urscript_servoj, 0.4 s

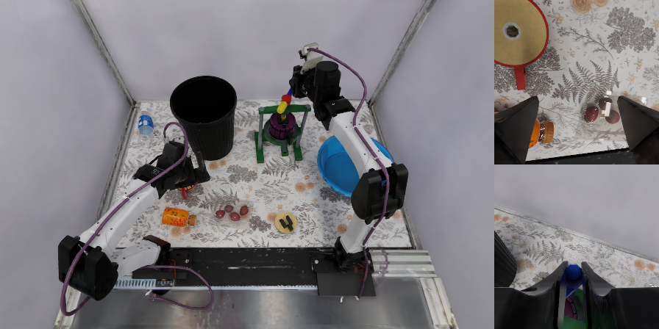R joints 15 101 95 -7 -6 -1, 523 -140 339, 91 36 -21, 37 -93 0, 17. L joints -23 63 49 -40 -4 -33, 251 197 148, 58 -16 -80, 12 -95 27, 88. Camera -177 8 961, 51 1 -86, 1 -100 -1
servoj([0.2684, 1.7602, 1.6668, -0.1259, -0.1105, -0.0215]) # right
rq_move(205) # right
servoj([-0.4003, 1.0941, 0.8506, -0.6927, -0.0782, -0.5789]) # left
rq_move(0) # left

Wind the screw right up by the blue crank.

servoj([0.4149, 1.8364, 1.7793, -0.1846, 0.0388, 0.0143]) # right
rq_move(255) # right
